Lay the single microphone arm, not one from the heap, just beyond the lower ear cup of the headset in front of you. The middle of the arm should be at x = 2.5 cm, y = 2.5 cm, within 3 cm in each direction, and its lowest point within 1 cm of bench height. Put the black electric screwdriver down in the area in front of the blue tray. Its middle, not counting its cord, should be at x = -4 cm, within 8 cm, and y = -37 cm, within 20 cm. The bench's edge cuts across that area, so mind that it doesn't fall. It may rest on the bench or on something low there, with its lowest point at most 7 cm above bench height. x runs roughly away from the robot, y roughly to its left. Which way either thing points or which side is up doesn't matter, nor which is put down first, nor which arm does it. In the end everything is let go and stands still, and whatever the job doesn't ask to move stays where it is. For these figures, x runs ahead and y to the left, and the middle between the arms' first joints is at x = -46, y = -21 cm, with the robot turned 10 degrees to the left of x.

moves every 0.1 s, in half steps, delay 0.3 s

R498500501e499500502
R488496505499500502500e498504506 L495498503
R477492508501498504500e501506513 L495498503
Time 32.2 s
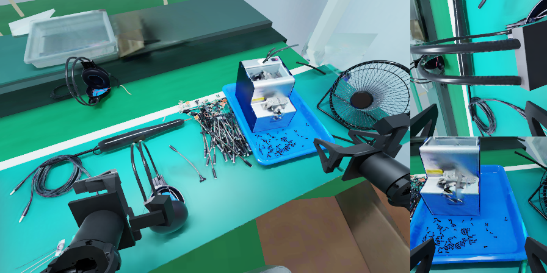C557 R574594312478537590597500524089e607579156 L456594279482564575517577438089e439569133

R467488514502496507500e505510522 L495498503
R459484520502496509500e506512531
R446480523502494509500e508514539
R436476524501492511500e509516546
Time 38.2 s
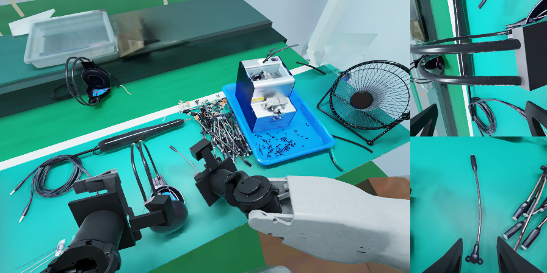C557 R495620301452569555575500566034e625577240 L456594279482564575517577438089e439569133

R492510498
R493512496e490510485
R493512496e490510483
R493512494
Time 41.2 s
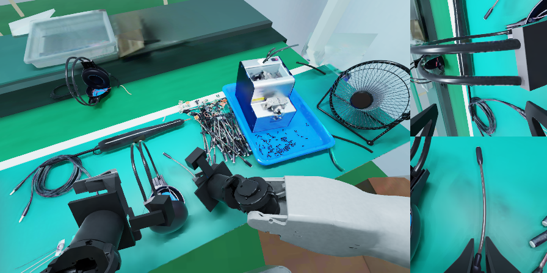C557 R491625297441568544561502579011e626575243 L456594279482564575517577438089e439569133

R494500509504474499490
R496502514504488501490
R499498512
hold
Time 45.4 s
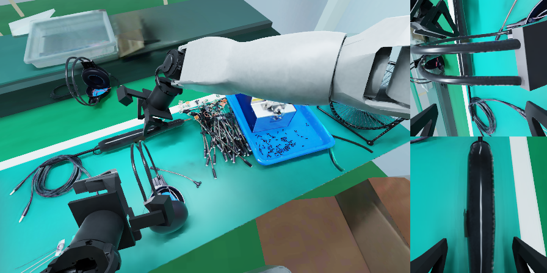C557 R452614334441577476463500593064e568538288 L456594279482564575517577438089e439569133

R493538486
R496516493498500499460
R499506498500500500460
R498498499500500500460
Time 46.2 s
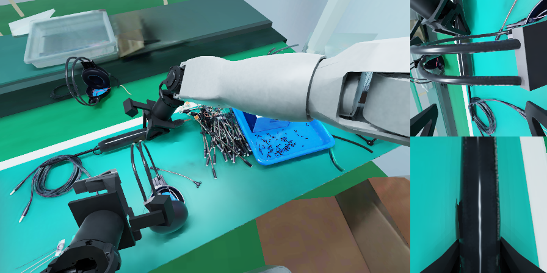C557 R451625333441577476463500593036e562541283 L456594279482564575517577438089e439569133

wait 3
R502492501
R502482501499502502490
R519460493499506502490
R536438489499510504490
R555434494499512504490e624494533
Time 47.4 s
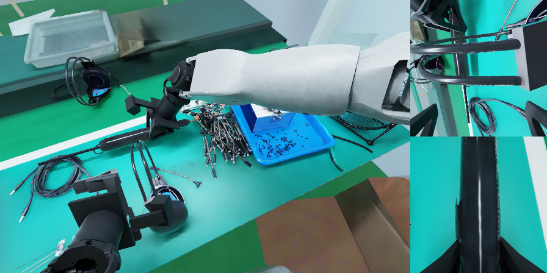C557 R458617330441578480469501595036e579541288 L456594279482564575517577438089e439569133

R556464492501510502490
R564456486499510504490
R556464492499510504490
R572464494498510506490
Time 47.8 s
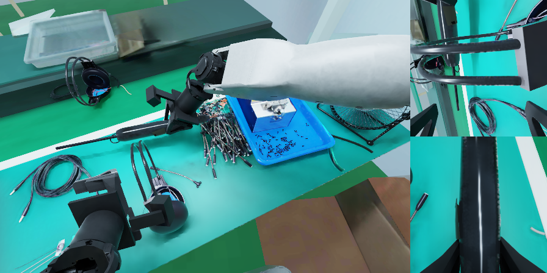C557 R472611330440579486478500598036e598540290 L456594279482564575517577438089e439569133

R562474500501508504490
R579474498499510504490
R564478502499508502490
R576474495499506504490
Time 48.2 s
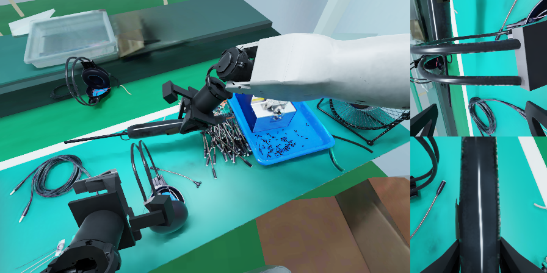C557 R483605326438578490484500599036e613539288 L456594279482564575517577438089e439569133

R560480501501506504490
R573478497501506504490
R558484501
R576486495501504504490
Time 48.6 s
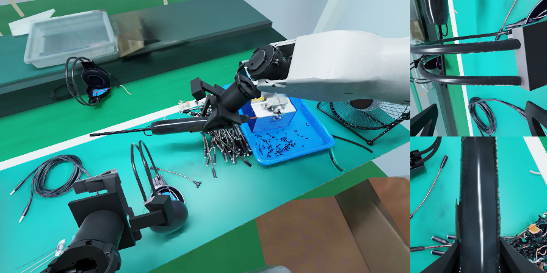C557 R498603327438578493490501599036e628537285 L456594279482564575517577438089e439569133

R560488501501504504490
R577488491500504506490
R559490497
R574494485501504504490
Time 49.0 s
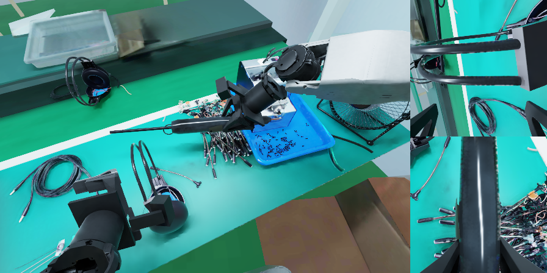C557 R512603326438578496493500600036e640535281 L456594279482564575517577438089e439569133

R556494490
R572496478
R554494490
R574502470
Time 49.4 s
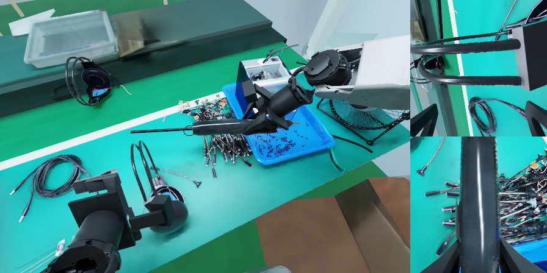C557 R526603324438578497496500600036e652532275 L456594279482564575517577438089e439569133

R602514457501498502490
R614526429499488504490
R627540420498486499490
R607546433500478500490
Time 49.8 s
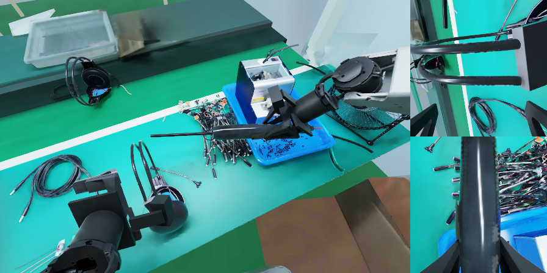C557 R539604320437577498496499600036e663527268 L456594279482564575517577438089e439569133

R582542439499468502490
R550540474501470504490
R524540494500474506490
R509534504501484504490
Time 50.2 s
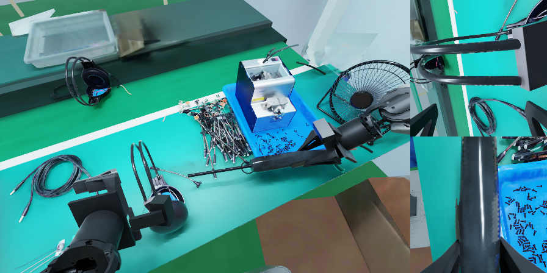C557 R564614304439579488482501598036e675521257 L456594279482564575517577438089e439569133

R498526501501492502490
R488516497501496504490
R488514497
R490506497
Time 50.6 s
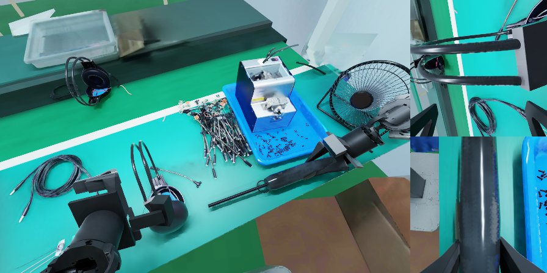C557 R571623302442578479467501595036e675522257 L456594279482564575517577438089e439569133

R492502498
R492500498
R492500498
R492500498
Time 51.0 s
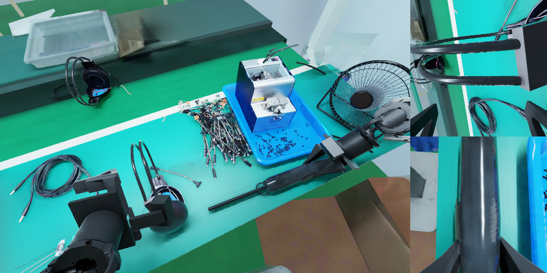C557 R570625302441578478466500594036e674523257 L456594279482564575517577438089e439569133

R492500498
R492500498
R494500500
R498498499499500502522
R502496501499500502522
R502482499499500502520
R506472500500500500505
R511438497
R523410500
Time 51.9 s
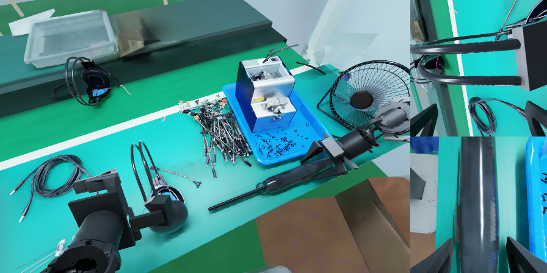C557 R570624302440577478466500594054e675523257 L456594279482564575517577438089e439569133

R538394498501500498521
R545396493503500497521
R540430490501502496525
R532458490501502498515
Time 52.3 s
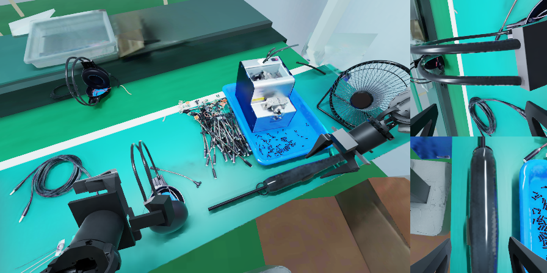C557 R570611300439576477465500594061e678518255 L456594279482564575517577438089e439569133

R521484497501502498508
R511496497
R505500497
R505502497
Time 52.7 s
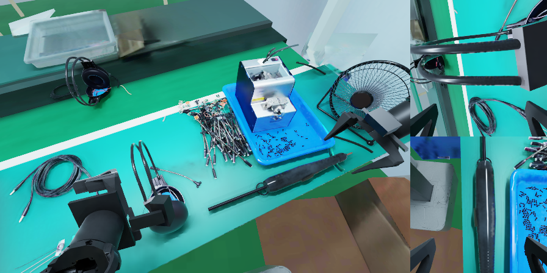C557 R576598300439577479466499594089e684509250 L456594279482564575517577438089e439569133

R505502497
R505502497
R503500497
hold
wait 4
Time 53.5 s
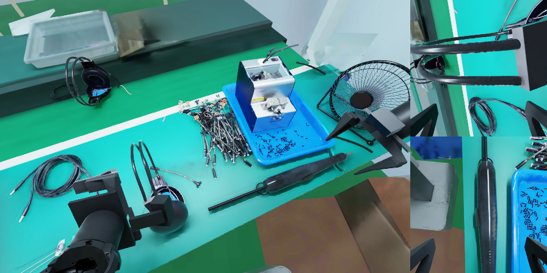C557 R576597300439577479466499594089e685509249 L456594279482564575517577438089e439569133

hold
hold
hold
hold
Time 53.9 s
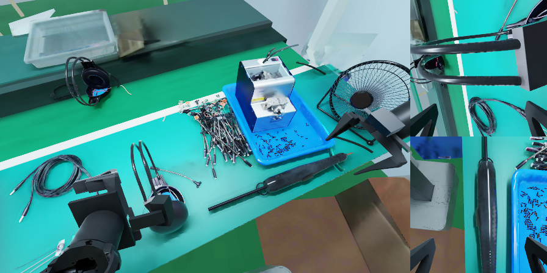C557 R576597300440577479466499594089e685509249 L456594279482564575517577438089e439569133

hold
hold
hold
hold
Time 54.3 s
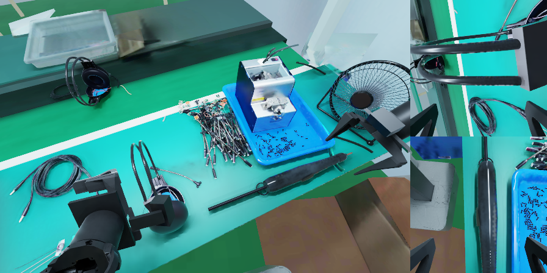C557 R576597300440577479466499594089e685509249 L456594279482564575517577438089e439569133

done
